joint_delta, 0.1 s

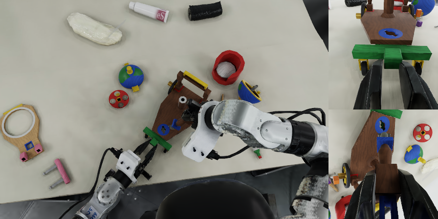R joints -77 -54 48 -32 -14 17 81, 277 -34 160, 36 34 -87, 41 78 48, 22. L joints -13 55 -48 -3 -38 -29 -1, 252 64 35, 70 -70 -11, -71 -71 2, 18. Camera 94 49 686, 37 -5 -93, -13 -99 0

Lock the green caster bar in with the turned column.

R375575618580492477521478 L500500500500500500500482
